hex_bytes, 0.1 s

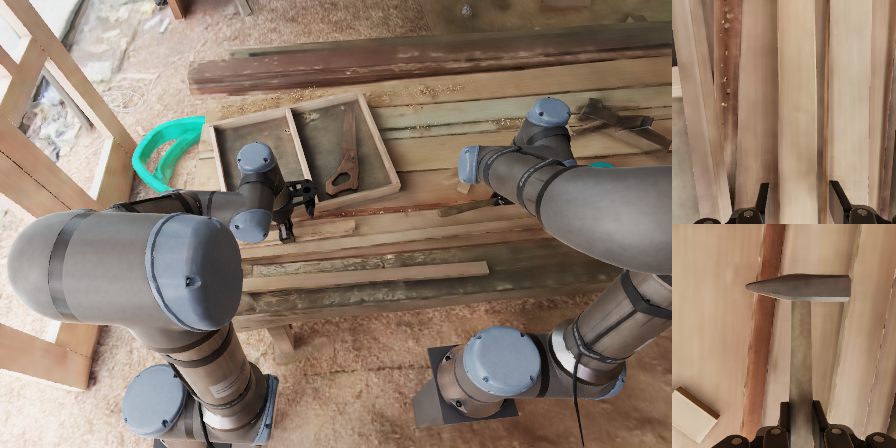R 408 915 617, -3 100 0, 23 1 -97, 18. L -144 943 539, 10 99 1, 16 -1 -99, 44. Camera 967, -2 86 51, 100 2 0

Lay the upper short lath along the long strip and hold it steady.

8058038278058057FAFFF8008008008008008007F1
